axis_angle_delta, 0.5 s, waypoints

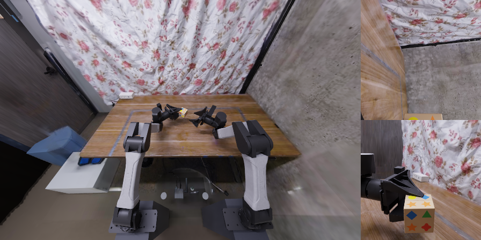R 540 -58 119, 53 84 10, 84 -54 10, 74. L 592 31 126, 61 -79 5, -12 -3 99, 46. Camera 11 36 644, 69 0 -72, -2 -100 -1

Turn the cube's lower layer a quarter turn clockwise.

right position: -5.9 -8.2 0.1; rotation: -0.56 0.83 -0.06 17.7; gripper: 7.4
left position: -1.6 8.3 0.4; rotation: 0.88 -0.48 0.04 30.9; gripper: 3.0
